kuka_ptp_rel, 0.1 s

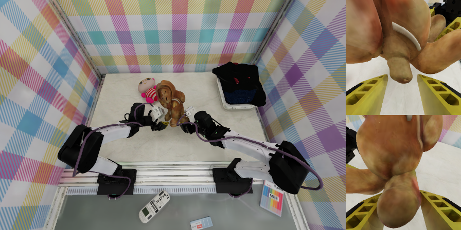R joints 44 70 33 2 5 3, 270 -70 130, 64 49 -59, 61 -79 1, 53. L joints -26 86 34 19 37 22, 290 50 111, 32 -83 -45, -93 -36 0, 55. Camera -108 0 849, 50 1 -87, -1 -100 -1

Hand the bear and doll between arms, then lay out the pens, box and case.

R: GRIP(12.8)
L: PTP_REL {A1 -0.20, A2 0.84, A3 0.50, A4 0.19, A5 -0.06, A6 0.22}
L: GRIP(53.7)
